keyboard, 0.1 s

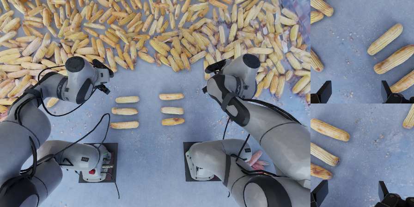R 318 844 369, -10 99 11, 91 5 41, 78. L -317 840 379, -6 98 17, 80 15 -59, 77. Camera 1165, 0 95 32, 100 0 0

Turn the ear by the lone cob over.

R> a1 f10 w1 k1 q1 x1 L> d8 f10 w2 k1 e2 j1
